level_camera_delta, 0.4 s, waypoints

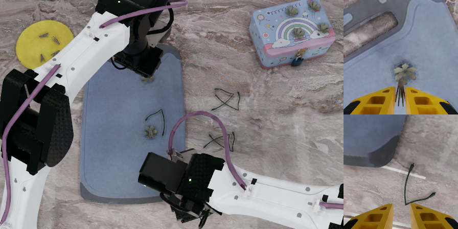R 31 817 119, 0 100 2, 95 0 30, 17. L -82 809 429, 6 99 10, 88 0 -48, 9. Camera 871, -2 93 36, 100 2 0

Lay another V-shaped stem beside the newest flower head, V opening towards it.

R510504490498504500499 L505500501501501499496
